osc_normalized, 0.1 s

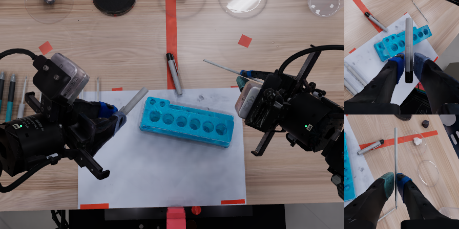R 285 -104 138, 61 54 -58, 79 -41 46, 2. L 226 75 187, 30 -70 -64, -63 -65 42, 9. Camera 157 8 698, 13 -1 -99, -3 -100 0

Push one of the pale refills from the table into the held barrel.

[0.017, 0.023, 0.019, -0.026, -0.059, 0.092, 1.00, 0.000, 0.000, 0.000, 0.000, 0.000, 0.000, 1.00]
